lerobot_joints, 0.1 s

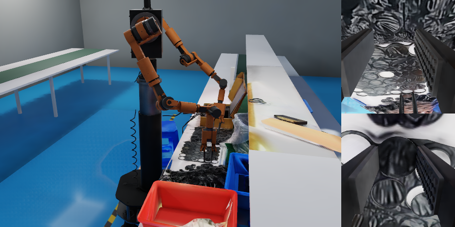R joints 118 -78 -118 -57 23 79 109, 361 -278 24, 0 1 -100, -100 4 0, 34. L joints -127 -108 128 -14 -50 54 -78, 451 41 77, -19 -46 -87, 92 -39 1, 37. Torso joints 192. Base. Camera 132 -1903 909, 0 94 -34, 100 0 0
{"right_j1.pos": 117.7, "right_j2.pos": -77.9, "right_j3.pos": -118.2, "right_j4.pos": -57.2, "right_j5.pos": 23.5, "right_j6.pos": 78.7, "right_j7.pos": 108.5, "right_grip.pos": 46, "left_j1.pos": -127.2, "left_j2.pos": -108.2, "left_j3.pos": 128.5, "left_j4.pos": -13.7, "left_j5.pos": -50.0, "left_j6.pos": 54.1, "left_j7.pos": -78.1, "left_grip.pos": 51, "t1.pos": 191.9, "forward.pos": 0.0, "left.pos": 0.0, "turn_left.pos": 0.0}

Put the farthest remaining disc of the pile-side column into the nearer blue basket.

{"right_j1.pos": 117.2, "right_j2.pos": -76.3, "right_j3.pos": -116.8, "right_j4.pos": -66.3, "right_j5.pos": 23.7, "right_j6.pos": 86.8, "right_j7.pos": 110.3, "right_grip.pos": 43, "left_j1.pos": -127.2, "left_j2.pos": -108.2, "left_j3.pos": 128.5, "left_j4.pos": -13.7, "left_j5.pos": -50.0, "left_j6.pos": 54.1, "left_j7.pos": -78.1, "left_grip.pos": 52, "t1.pos": 191.9, "forward.pos": -0.1, "left.pos": 0.0, "turn_left.pos": 0.0}
